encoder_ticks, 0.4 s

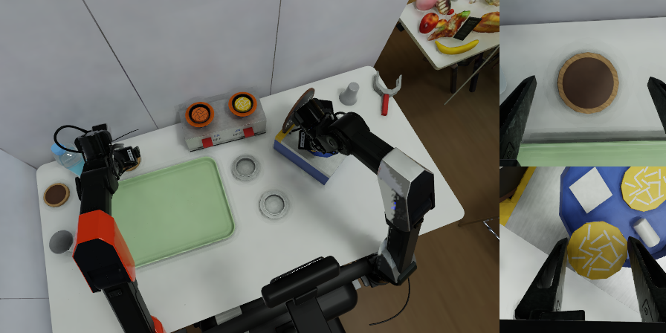R joints 20 114 -103 59 -17 41, 379 -245 125, 38 -18 -91, -42 -91 0, 48. L joints -4 133 -117 30 -1 0, 561 292 78, 64 -4 -76, -6 -100 0, 92. Camera 91 58 903, 34 -13 -93, -35 -94 0
2275,3343,878,2723,1855,2516,48,2004,3559,712,2390,2039,2045,92

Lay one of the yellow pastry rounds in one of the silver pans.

2392,3364,869,2672,1903,2369,37,2004,3559,712,2390,2039,2045,93
